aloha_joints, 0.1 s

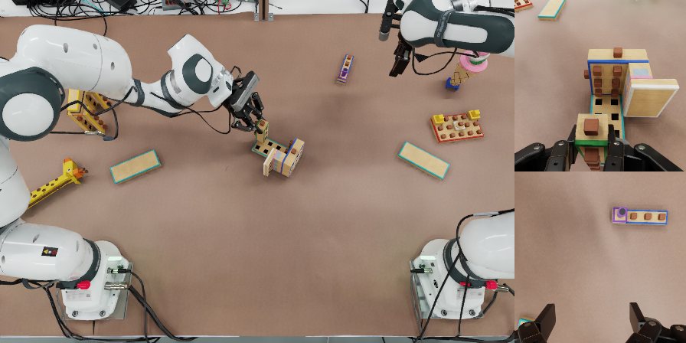R joints -7 12 20 -115 -4 127 -57, 577 -395 202, 0 0 -100, 95 -30 0, 82. L joints -7 34 -35 -113 -42 141 115, 414 22 110, -33 -62 -71, -88 47 -1, 32. Camera -89 23 1038, 35 1 -94, 0 -100 -1
[-0.129, 0.589, -0.607, -1.966, -0.725, 2.457, 2.009, 0.36, -0.123, 0.209, 0.350, -2.001, -0.068, 2.212, -0.988, 0.92]

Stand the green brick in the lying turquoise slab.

[-0.131, 0.601, -0.604, -1.958, -0.722, 2.459, 2.012, 0.00, -0.123, 0.209, 0.350, -2.001, -0.068, 2.212, -0.988, 0.91]
